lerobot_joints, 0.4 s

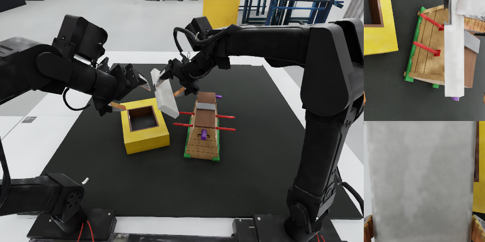R joints 37 104 91 -38 -29 37, 333 61 233, 15 72 -68, 23 -70 -68, 68. L joints -28 51 56 -48 8 -51, 230 139 269, 57 -45 -68, 13 -77 62, 89. Camera -208 -4 563, 76 3 -65, 4 -100 0
{"right_j1.pos": 37.4, "right_j2.pos": 104.2, "right_j3.pos": 91.1, "right_j4.pos": -38.5, "right_j5.pos": -29.4, "right_j6.pos": 36.7, "right_grip.pos": 75, "left_j1.pos": -28.2, "left_j2.pos": 50.9, "left_j3.pos": 56.0, "left_j4.pos": -47.6, "left_j5.pos": 7.6, "left_j6.pos": -51.4, "left_grip.pos": 99}

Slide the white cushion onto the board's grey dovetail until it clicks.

{"right_j1.pos": 33.5, "right_j2.pos": 96.3, "right_j3.pos": 90.7, "right_j4.pos": -54.8, "right_j5.pos": -21.6, "right_j6.pos": 31.3, "right_grip.pos": 30, "left_j1.pos": -27.3, "left_j2.pos": 50.1, "left_j3.pos": 55.2, "left_j4.pos": -49.2, "left_j5.pos": 9.3, "left_j6.pos": -51.7, "left_grip.pos": 100}
